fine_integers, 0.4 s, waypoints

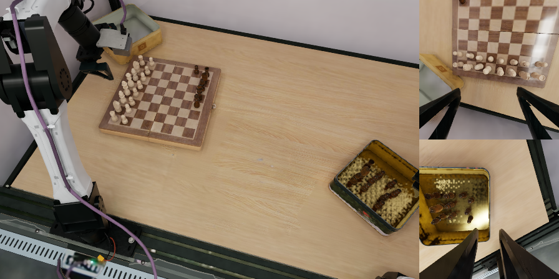R 225 -369 110, 3 -11 -99, -56 -83 7, 32. L 399 420 126, 19 -25 -95, -97 -18 -14, 86. Camera -119 6 725, 51 14 -85, 27 -96 0
22526,-36894,11040,29130,-8839,893,3186,39855,41985,12592,23126,-19600,4772,8620

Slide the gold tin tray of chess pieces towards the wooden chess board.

23076,-37705,9334,29182,-8747,889,3168,40921,45651,8947,22310,-21373,3107,8620
